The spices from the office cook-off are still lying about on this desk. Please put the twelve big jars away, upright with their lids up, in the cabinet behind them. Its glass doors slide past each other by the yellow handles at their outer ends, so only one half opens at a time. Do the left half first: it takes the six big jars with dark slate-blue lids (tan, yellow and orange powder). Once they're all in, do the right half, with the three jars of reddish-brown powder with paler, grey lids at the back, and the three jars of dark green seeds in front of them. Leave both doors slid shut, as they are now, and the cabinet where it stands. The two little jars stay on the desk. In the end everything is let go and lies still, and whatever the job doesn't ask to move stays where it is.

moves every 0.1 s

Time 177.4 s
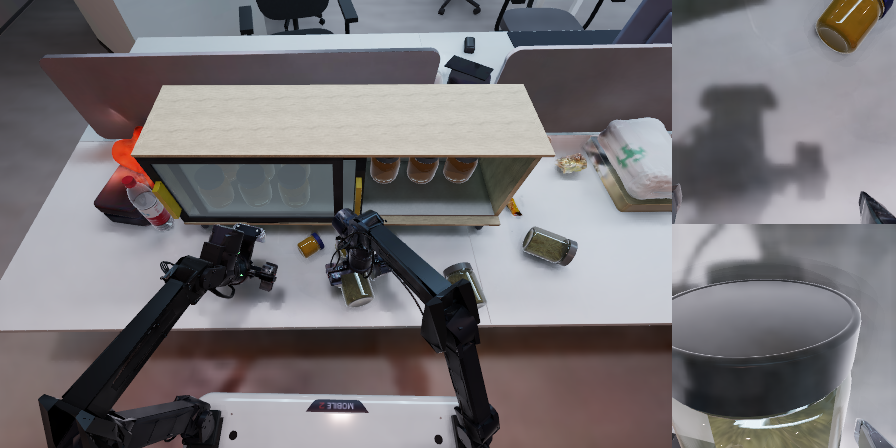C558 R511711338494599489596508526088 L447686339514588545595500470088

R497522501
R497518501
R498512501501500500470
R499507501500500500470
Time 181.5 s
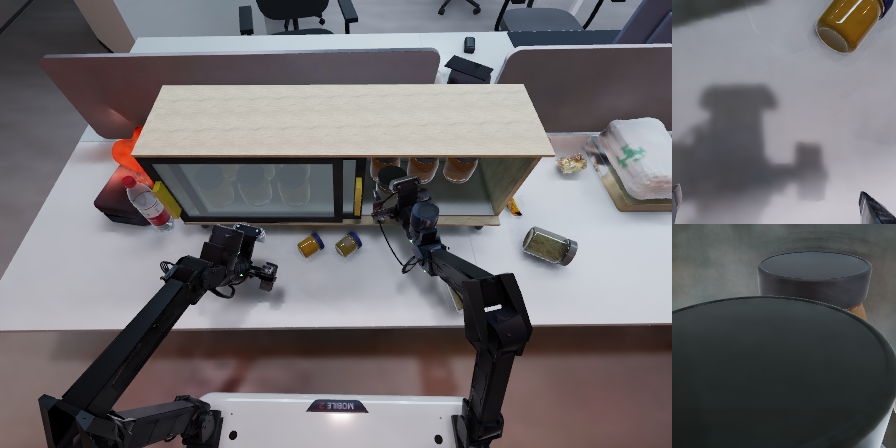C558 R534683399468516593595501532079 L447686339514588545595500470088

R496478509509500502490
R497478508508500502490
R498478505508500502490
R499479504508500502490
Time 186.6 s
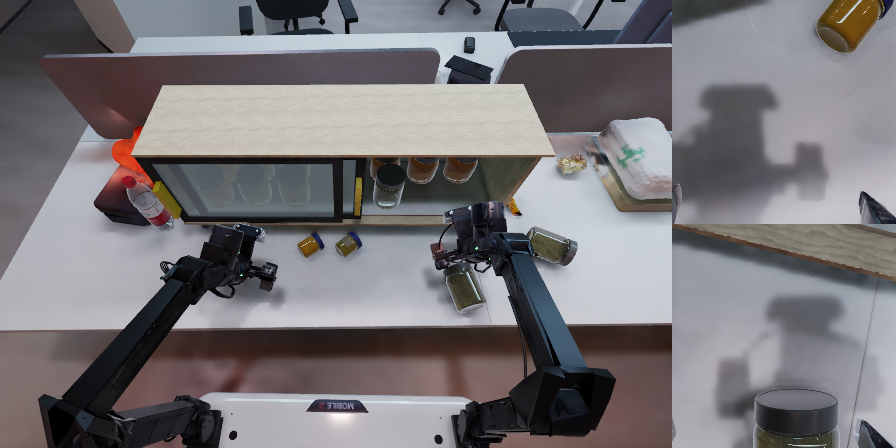C558 R575688349501591541598491519088 L447686339514588545595500470088

R515525459473501496500
R512522463476501497500
R510520466478501497500
R508519469480501498500
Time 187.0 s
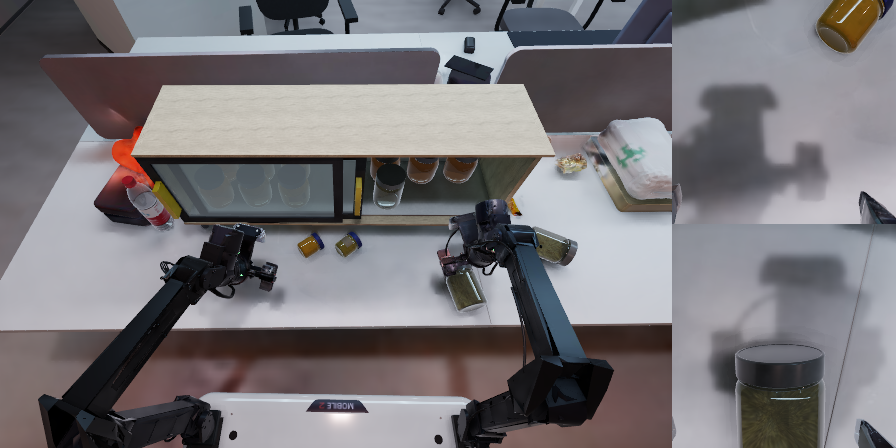C558 R579690343505596528598490518088 L447686339514588545595500470088

R507518471482500498500
R506517472483500499500
R506517472483500499500
R505517472482500499500
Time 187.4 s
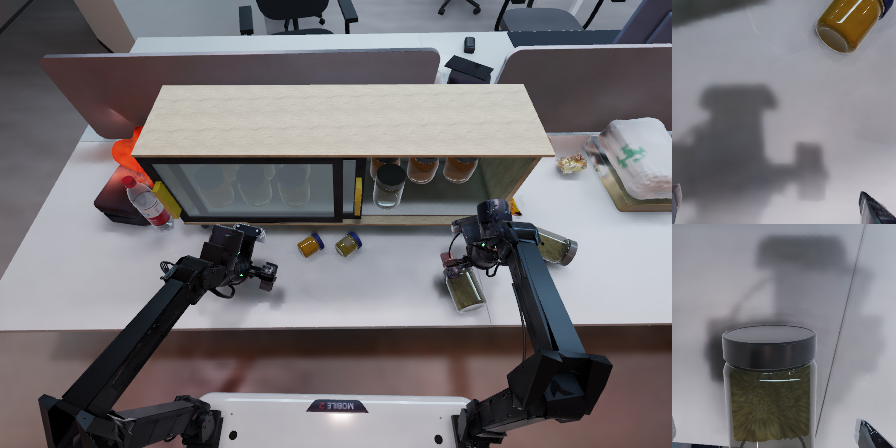C558 R582690341508597521598488518088 L447686339514588545595500470088

R504516473483500499500
R503515473484500500500
R502514475486500500500
R501514477487500501500
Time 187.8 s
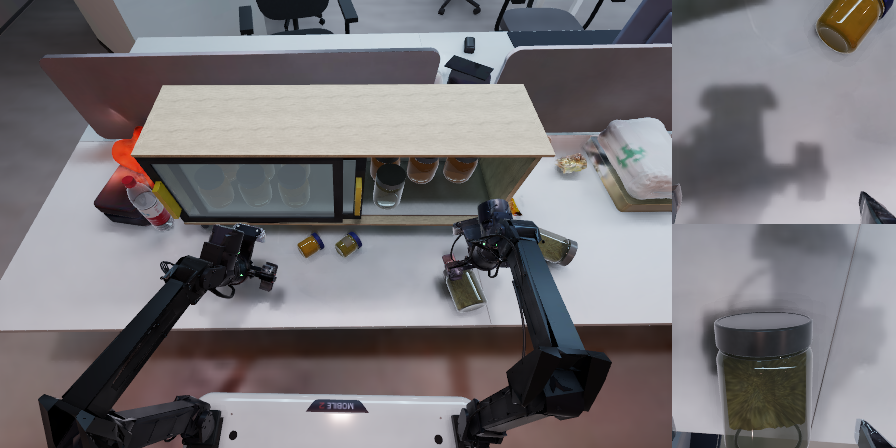C558 R583691339509598517598488518088 L447686339514588545595500470088

R500514478487500501500
R499514479487499501500
R499514479487499501500
R499514478487500501500
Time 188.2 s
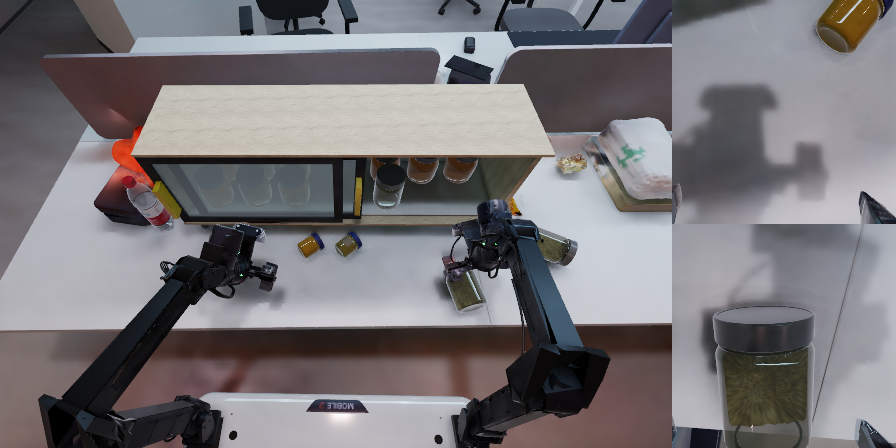C558 R583692338509599514598488518088 L447686339514588545595500470088

R500510482490500501500
R500506488494500500500
R499504493496500500500
R499502496
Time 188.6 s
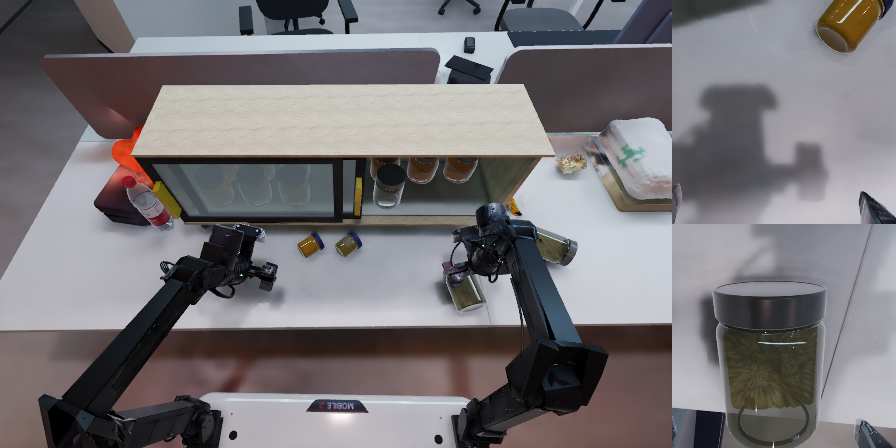C558 R583694334508599506598491519088 L447686339514588545595500470088

R500501498
hold
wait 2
R502514500
R503529500
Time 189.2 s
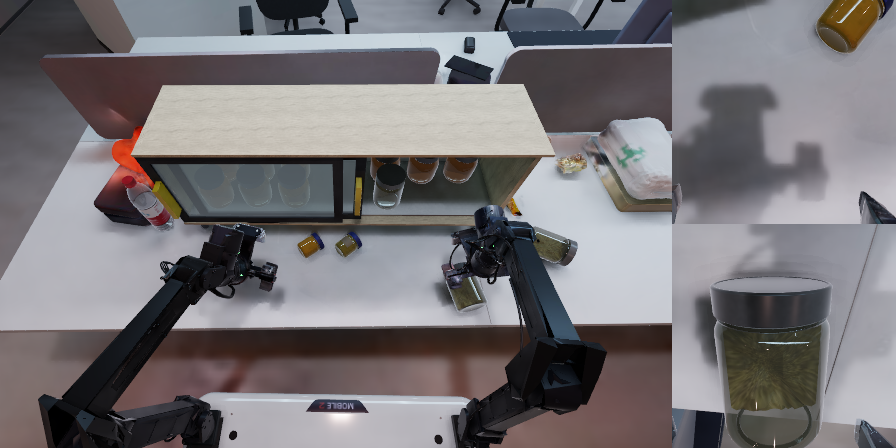C558 R583698333509600505598491519088 L447686339514588545595500470088

R504536502
R504534506
R504530506
R503528505
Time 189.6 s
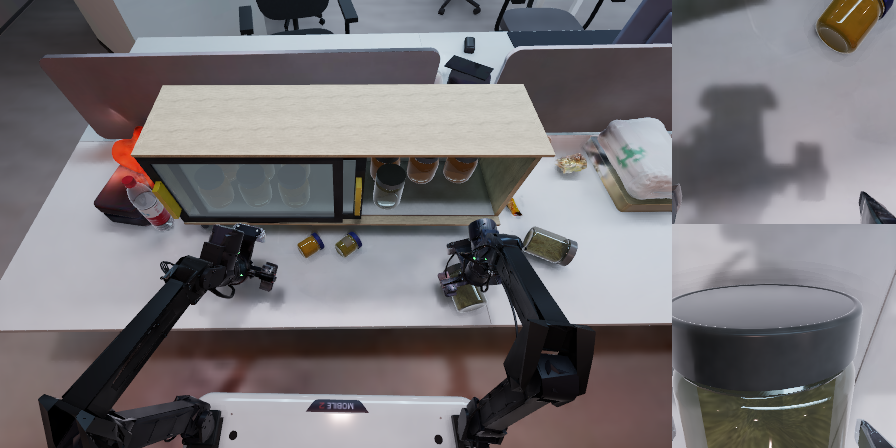C558 R584711333509600504598491519088 L447686339514588545595500470088

R503522504
R502518504
R502510503502500500470
R501506502501500500470
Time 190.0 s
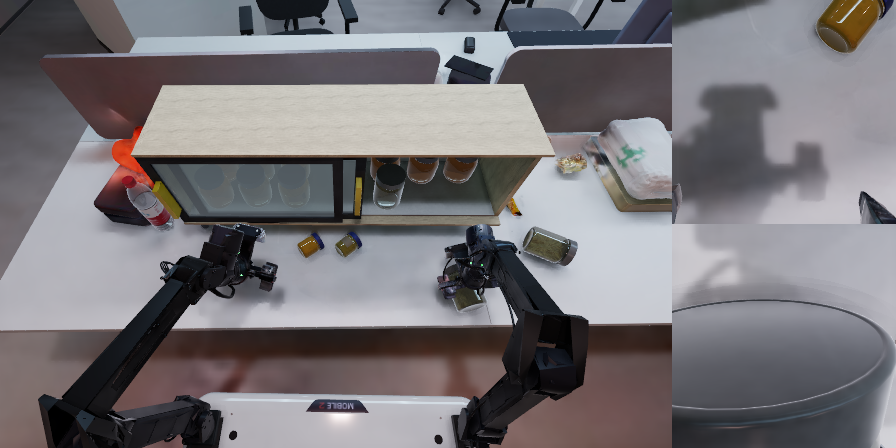C558 R585716334509599505598490519079 L447686339514588545595500470088

R501501502501500500480
R501499502501500500480
R501491501501500500480
R501484501
R501464510509502500490
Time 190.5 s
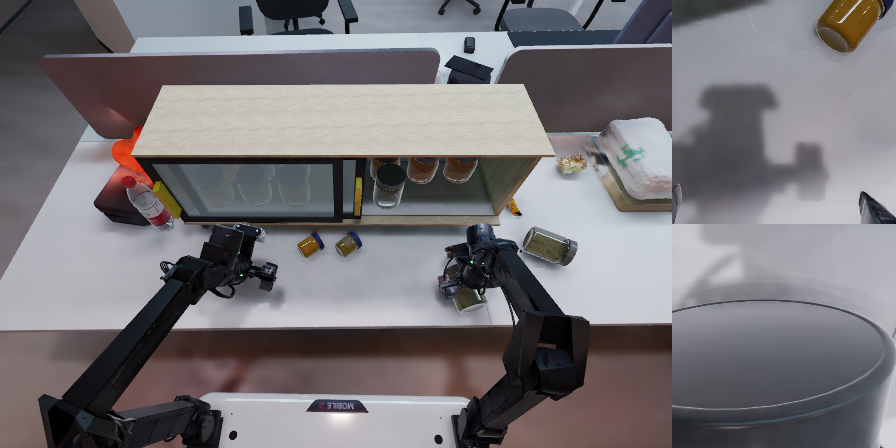C558 R585714334509600505598491519079 L447686339514588545595500470088

R501448520518503500490
R501450527523504500490
R501461528524505500490
R501470529524505500490
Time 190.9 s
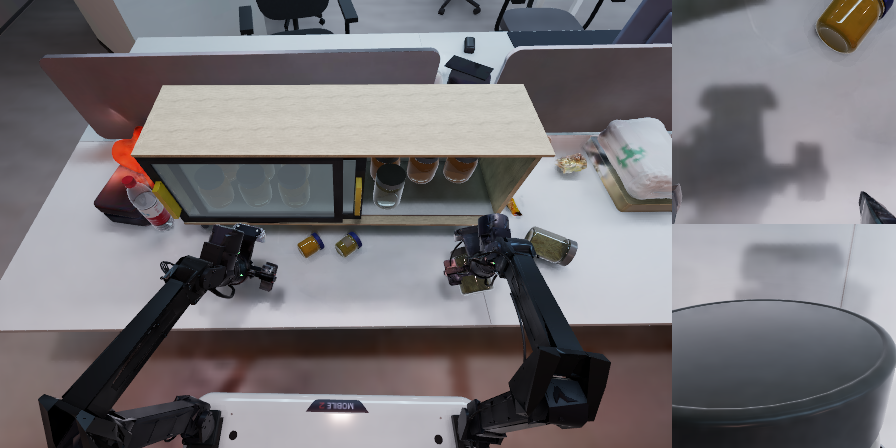C558 R585699341510595528598486512079 L447686339514588545595500470088

R501470530525505500490
R501469532526505500490
R501467534527505500490
R501466535528504500490
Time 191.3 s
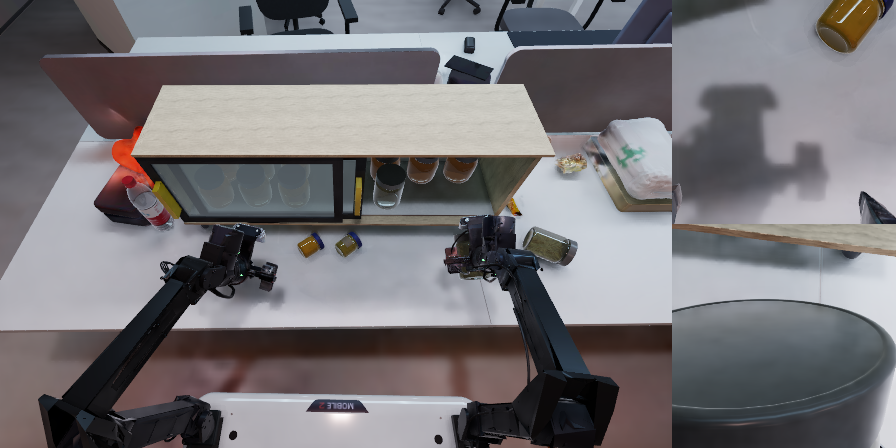C558 R585692350512585551599484503079 L447686339514588545595500470088

R501464535529505500490
R502463535530505500490
R502461535530505500490
R503459535530505499490
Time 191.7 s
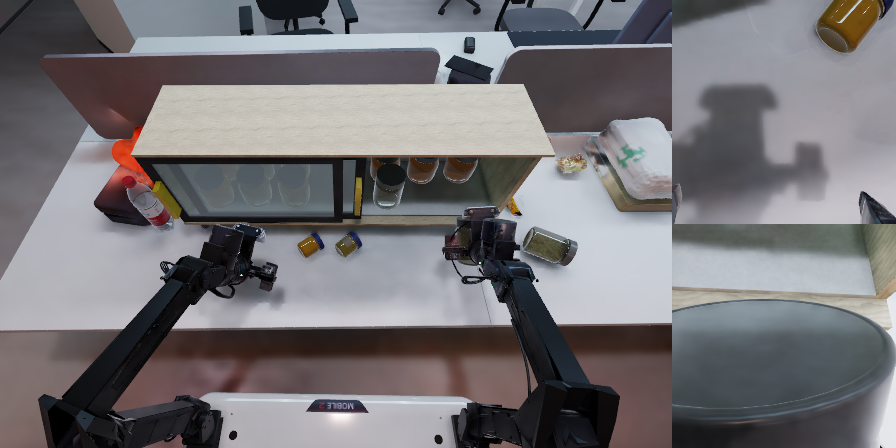C558 R585687358515571569599485495079 L447686339514588545595500470088

R503457535531505499490
R503457534532505500490
R503457533532505500490
R503460533532505500490
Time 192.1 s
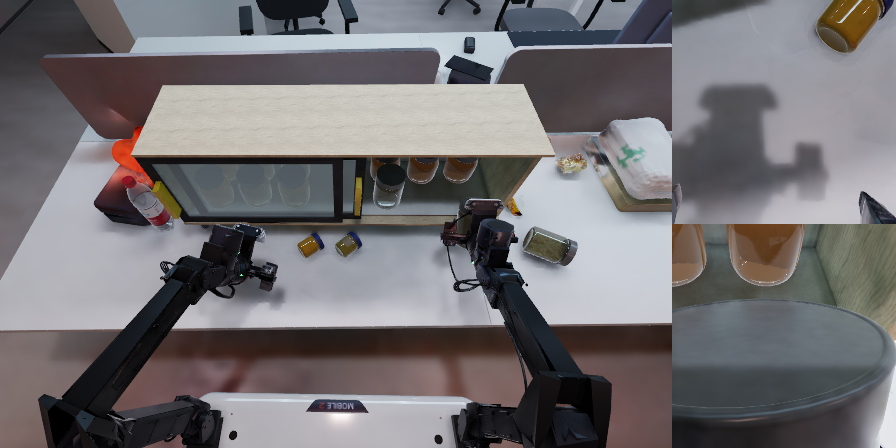C558 R586680369520547586598488484079 L447686339514588545595500470088

R504461533532505500490
R504464533532505501490
R504466532532504501490
R504472532531504501490
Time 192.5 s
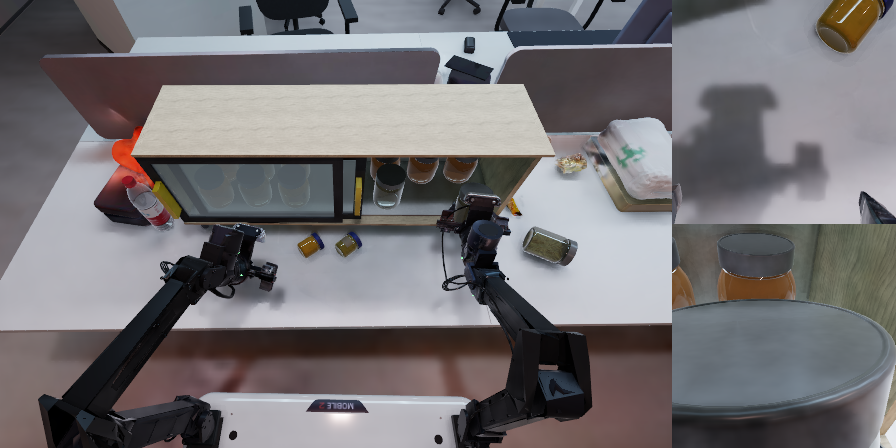C558 R587679380524523594597493477079 L447686339514588545595500470088

R505475532531504500490
R506476532526503500490
R506471529522502500490
R506469523519501500490
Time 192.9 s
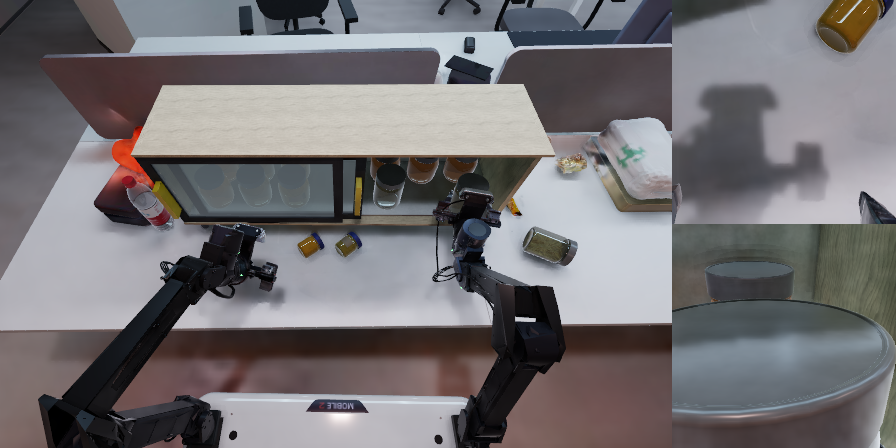C558 R588682392527507596596497473079 L447686339514588545595500470088

R507474518515501500490
R506474515512501500490
R505473512512500500490
R504475509511500501490
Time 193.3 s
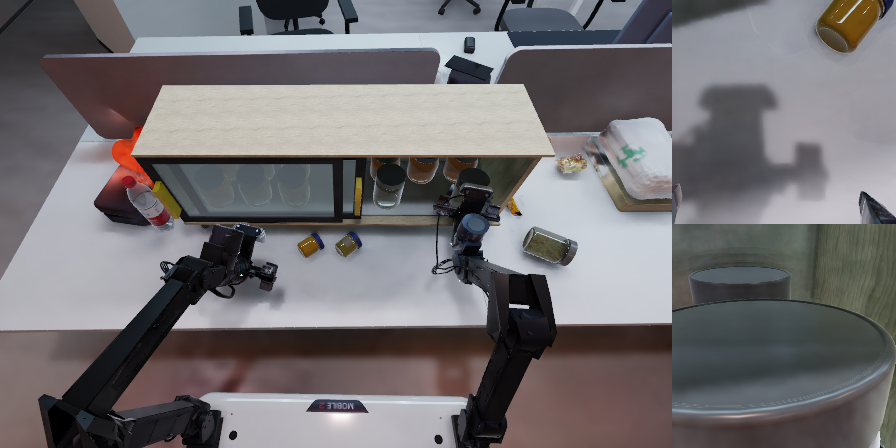C558 R590683397528504596596498472079 L447686339514588545595500470088

R503475508510500500490
R502476508510500500490
R502477508509500500490
R503477507509500500490
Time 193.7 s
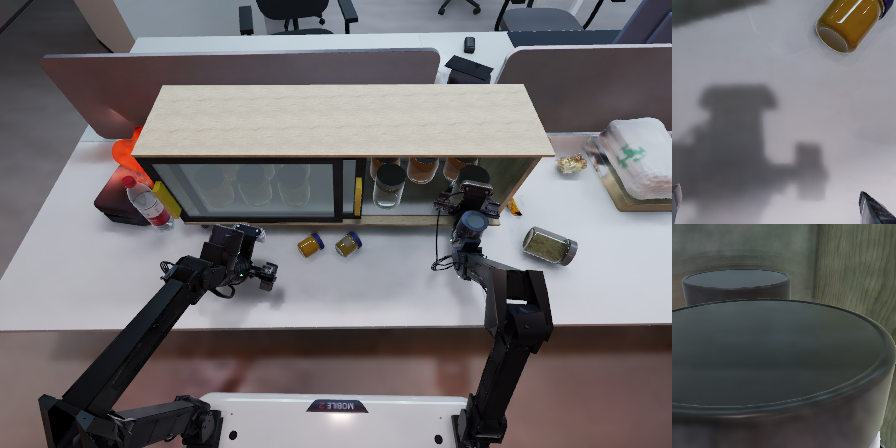C558 R591683399528503596596499472079 L447686339514588545595500470088

R503478505509500500490
R502478504509499500490
R501478502508499500490
R500478502508499500490
